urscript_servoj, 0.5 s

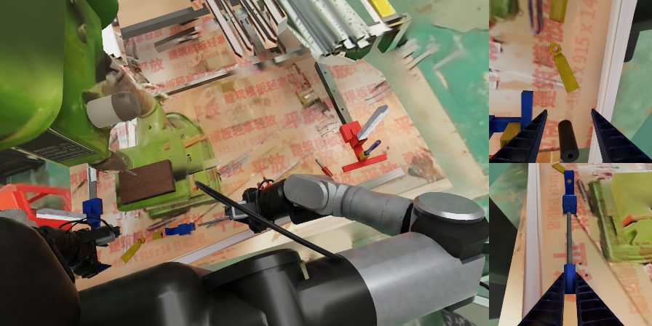R joints 0 -71 41 -112 73 -33 0, 179 -159 53, 7 76 -65, 100 -10 -1, 16. L joints -75 77 -103 -127 -106 -52 -78, 192 237 78, -16 -10 -98, -98 -11 17, 62. Camera 74 -247 843, 31 1 -95, -31 -94 -11
servoj([0.0028, -1.2472, 0.7217, -1.9622, 1.2654, -0.5809, 0.0040]) # right
rq_move(216) # right
servoj([-1.3057, 1.3443, -1.8010, -2.2131, -1.8442, -0.8997, -1.3551]) # left
rq_move(102) # left

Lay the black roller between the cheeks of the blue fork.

rq_move(255) # right
servoj([-1.2567, 1.2762, -1.7381, -2.2760, -2.0168, -1.1975, -1.6478]) # left
rq_move(99) # left
